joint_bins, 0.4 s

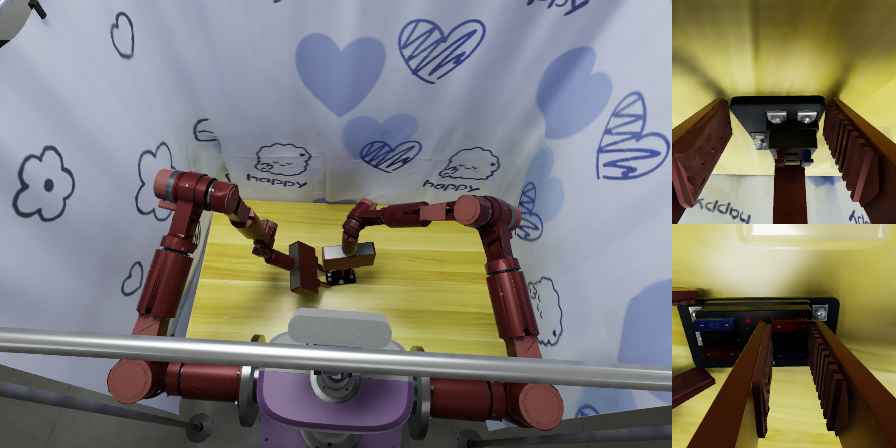R joints 12 100 126 74 -52 44 50, 415 -17 40, 0 1 -100, 20 -98 -1, 18. L joints 161 -100 -94 -95 88 37 -23, 395 48 18, 10 -64 -77, 99 17 -1, 50. Camera -119 4 1270, 50 2 -86, 7 -100 2

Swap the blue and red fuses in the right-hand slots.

126 127 131 128 123 130 132 0 128 128 128 128 128 128 128 21
